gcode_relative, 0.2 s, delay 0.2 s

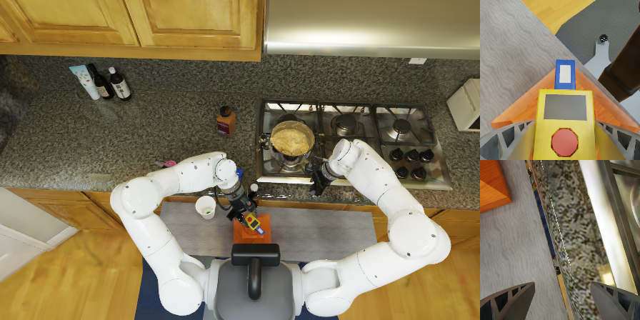R 401 -240 135, 8 25 -97, 95 -30 0, 42. L 265 -1 73, -37 -39 -84, -73 68 0, 44. Camera -99 27 1172, 51 2 -86, 2 -100 -1

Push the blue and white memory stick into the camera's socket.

T1 G91 G1 X0.0 Y0.0 Z0.0 A0.0 B0.0 C0.0 S41.7
T2 G91 G1 X-1.1 Y-1.9 Z-3.7 A0.0 B0.0 C0.0 S0.0
